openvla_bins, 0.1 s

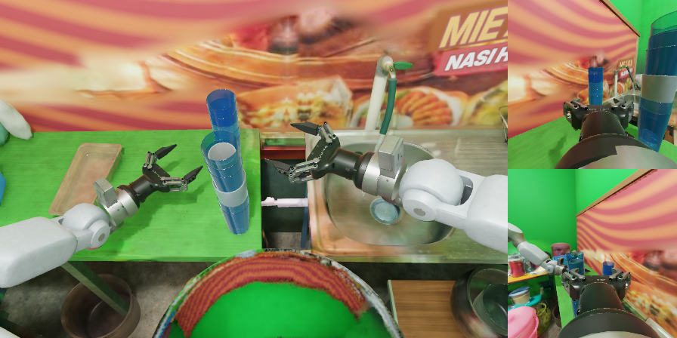R 48 -55 781, -83 -32 47, 53 -72 45, 100. L -164 -36 993, 70 -56 45, 72 54 -44, 101. Camera 936, -6 -58 -82

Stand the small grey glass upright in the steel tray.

126 131 125 129 126 128 254 128 128 128 128 128 128 255
